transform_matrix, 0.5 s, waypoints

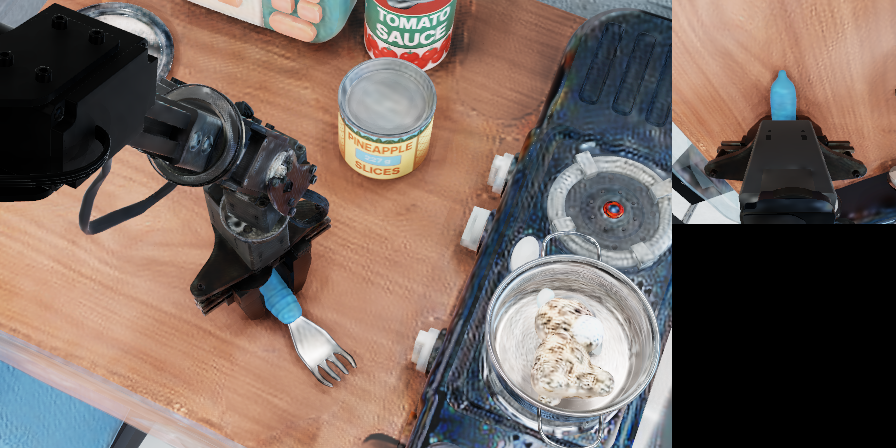R 267 7 12, 0 0 -100, 92 -39 1, 21. Camera 22 -177 666, 41 22 -88, 47 -88 0
matrix: 0.392 0.920 0.004 0.267 0.920 -0.392 -0.005 0.007 -0.002 0.006 -1.000 0.012; gripper: 0.021

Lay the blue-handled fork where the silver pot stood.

matrix: 0.392 0.920 0.003 0.268 0.920 -0.392 -0.004 0.007 -0.003 0.004 -1.000 0.044; gripper: 0.000
